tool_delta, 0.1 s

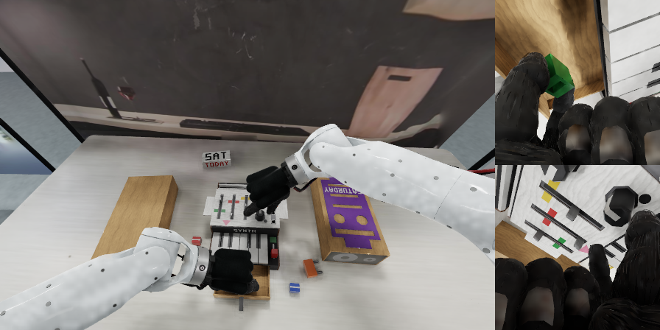R 29 487 282, -1 98 -20, 100 0 -5, 34, tips -9 -119 185, -12 -169 185, -4 -125 121, 9 -128 111, 20 -126 100. L -22 577 128, 8 96 -25, 95 0 30, 21, tips 4 124 185, -1 164 183, 1 124 124, 13 124 111, 23 124 101. Camera 613, -1 74 67, 100 1 0

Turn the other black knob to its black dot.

R500500500500500500504t501499500i500500500 L498500485499501500479
